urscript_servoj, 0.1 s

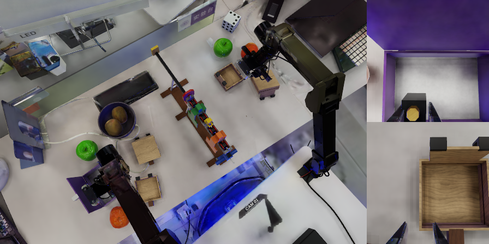R joints -13 131 117 -77 -31 -98, 450 -318 62, 5 49 -87, 99 -10 0, 22. L joints -3 123 106 -69 -29 -89, 434 361 78, 3 49 -87, 100 -5 1, 22. Camera 277 158 1062, 17 -16 -97, -63 -77 1
servoj([-0.2182, 2.2935, 2.0489, -1.3476, -0.5400, -1.7082]) # right
rq_move(189) # right
servoj([-0.0471, 2.1549, 1.8492, -1.1970, -0.5138, -1.5582]) # left
rq_move(189) # left

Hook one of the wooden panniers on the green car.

rq_move(192) # right
servoj([-0.1405, 2.0331, 1.8155, -1.2612, -0.5214, -1.4954]) # left
rq_move(255) # left
